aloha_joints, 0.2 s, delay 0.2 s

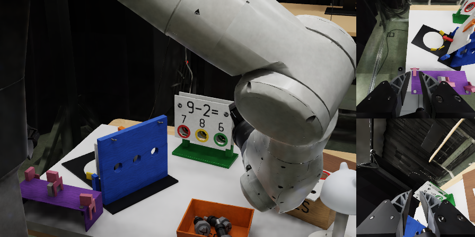R joints -85 -31 37 -72 122 -22 52, 439 -296 223, 90 43 8, 31 -49 -81, 17. L joints 60 -33 -1 -124 -91 1 68, 264 150 125, 46 0 -89, 1 -100 0, 20. Camera -434 -465 611, 86 30 -42, 33 -94 0
[1.048, -0.572, -0.013, -2.163, -1.589, 0.019, 1.186, 0.25, -1.482, -0.549, 0.644, -1.264, 2.122, -0.378, 0.912, 0.22]

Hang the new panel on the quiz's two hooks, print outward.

[1.048, -0.572, -0.013, -2.163, -1.589, 0.019, 1.186, 0.25, -1.664, -0.624, 0.757, -1.353, 2.327, -0.459, 0.930, 0.23]
